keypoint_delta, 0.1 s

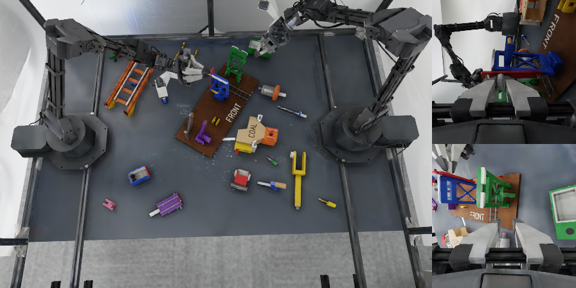R 136 859 596, -63 74 -22, 36 54 76, 20. L -41 849 521, 96 1 -27, -3 100 -7, 11. Camera 968, -1 95 30, 100 1 0

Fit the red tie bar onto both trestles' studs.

R500500500501502504498497497 L507496511497498496499521499
